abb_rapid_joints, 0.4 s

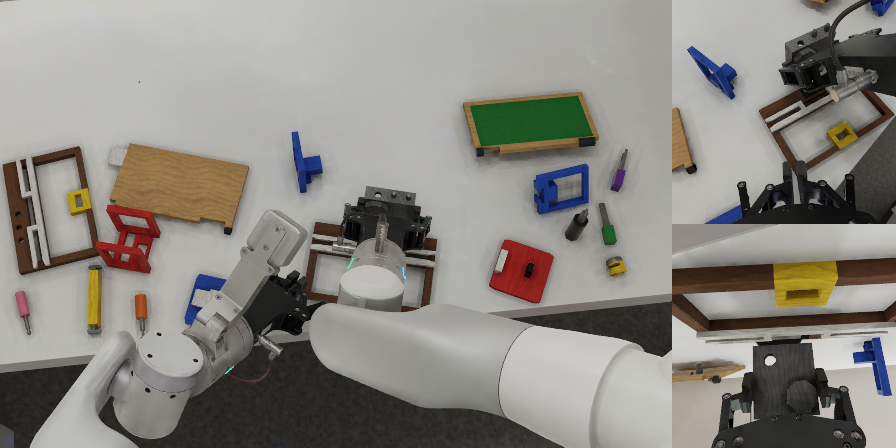R joints 73 -8 -123 -44 -38 11 53, 619 -22 52, 69 -21 -70, 28 96 -1, 58. L joints -37 37 59 -78 -46 27 -9, 544 94 57, 55 -51 -66, -67 -74 1, 4. Camera 193 89 1060, 38 -5 -92, -12 -99 0
T_ROB_R: MoveAbsJ [73.0,-8.0,-122.5,-44.2,-38.1,10.9,53.1], vmax, fine, tool0;
T_ROB_R: g_MoveTo 57.9;
T_ROB_L: MoveAbsJ [-36.6,36.6,58.6,-77.7,-45.9,27.0,-9.1], vmax, fine, tool0;
T_ROB_L: g_MoveTo 4.5;

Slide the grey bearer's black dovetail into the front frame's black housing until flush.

T_ROB_R: MoveAbsJ [71.7,-7.1,-119.0,-44.5,-41.9,10.0,54.4], vmax, fine, tool0;
T_ROB_R: g_MoveTo 16.6;
T_ROB_L: MoveAbsJ [-38.2,34.4,60.6,-72.7,-43.4,23.2,-12.7], vmax, fine, tool0;
T_ROB_L: g_MoveTo 3.3;
